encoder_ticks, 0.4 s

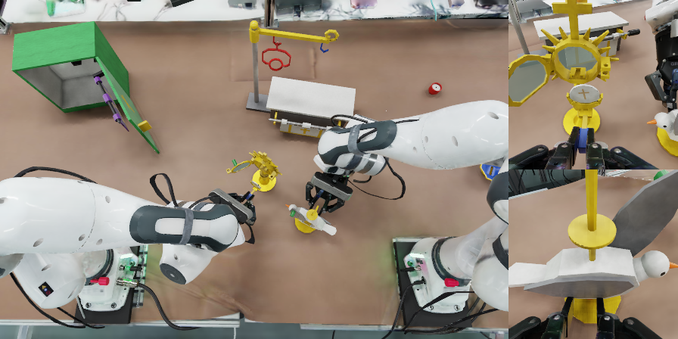R joints 55 15 -8 -144 61 127 -155, 153 -150 41, -61 34 -71, 49 87 0, 26. L joints -48 -1 -30 -153 112 146 -148, 179 65 134, 65 -45 -61, -57 -82 1, 10. Camera -38 26 1051, 32 2 -95, 0 -100 -2
2675,2222,1961,408,2739,3496,279,26,1507,2040,1710,307,3318,3708,367,10

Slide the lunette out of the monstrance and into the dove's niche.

2675,2222,1961,408,2739,3496,279,26,1418,2149,1637,366,3166,3557,372,0
